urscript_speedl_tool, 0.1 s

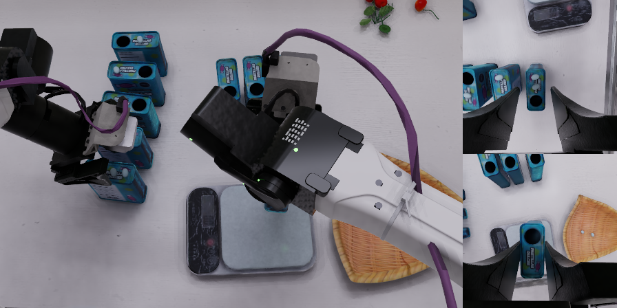R 38 656 275, 12 77 63, 99 -3 -16, 35. L -210 723 293, 63 77 -8, -12 -1 -99, 53. Camera 855, -4 92 39, 100 4 0

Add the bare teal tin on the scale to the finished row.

speedl(in_tool([0.196, 0.205, 0.104, 0.35, -0.02, -0.36]), a=5) # right
rq_move(182) # right
speedl(in_tool([0.000, 0.000, 0.000, 0.00, 0.00, 0.00]), a=5) # left
rq_move(103) # left
